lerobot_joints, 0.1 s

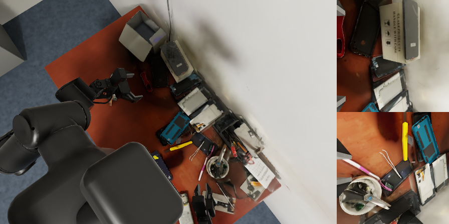R joints 59 -37 -4 -135 18 17 31, 199 -212 113, 47 46 -75, 86 -44 26, 28. L joints 55 8 24 -133 9 25 -29, 241 324 139, 76 -24 -61, -25 -97 6, 107. Camera 187 28 1048, 10 13 -99, 81 -59 0
{"right_j1.pos": 58.5, "right_j2.pos": -36.6, "right_j3.pos": -3.7, "right_j4.pos": -135.2, "right_j5.pos": 18.3, "right_j6.pos": 17.1, "right_j7.pos": 31.4, "right_grip.pos": 27, "left_j1.pos": 55.1, "left_j2.pos": 8.0, "left_j3.pos": 23.9, "left_j4.pos": -133.3, "left_j5.pos": 9.2, "left_j6.pos": 25.0, "left_j7.pos": -29.1, "left_grip.pos": 100}

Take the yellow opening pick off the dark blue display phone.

{"right_j1.pos": 54.8, "right_j2.pos": -41.1, "right_j3.pos": 3.0, "right_j4.pos": -136.4, "right_j5.pos": 24.8, "right_j6.pos": 19.5, "right_j7.pos": 34.1, "right_grip.pos": 26, "left_j1.pos": 55.1, "left_j2.pos": 8.0, "left_j3.pos": 23.9, "left_j4.pos": -133.3, "left_j5.pos": 9.2, "left_j6.pos": 25.0, "left_j7.pos": -29.1, "left_grip.pos": 100}
